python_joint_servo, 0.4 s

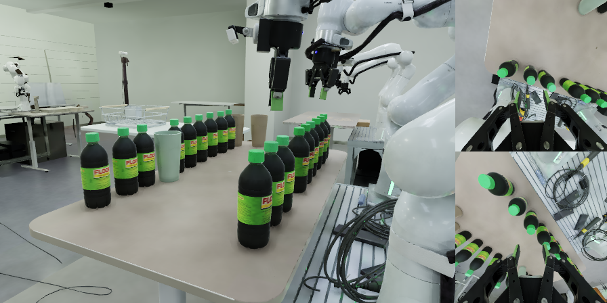R joints 3 -47 24 -141 22 102 145, 294 -197 272, 7 8 -99, -79 61 -1, 56. L joints -21 -51 2 -146 2 100 -40, 294 320 271, 9 -2 -100, 37 -93 5, 56. Camera 98 962 315, 42 -88 -22, -90 -43 1
right.servo_j([0.044, -0.819, 0.412, -2.453, 0.377, 1.783, 2.528])
right.gripper.move(0.056)
left.servo_j([-0.359, -0.888, 0.037, -2.546, 0.034, 1.739, -0.705])
left.gripper.move(0.056)

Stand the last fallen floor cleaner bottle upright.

finish()
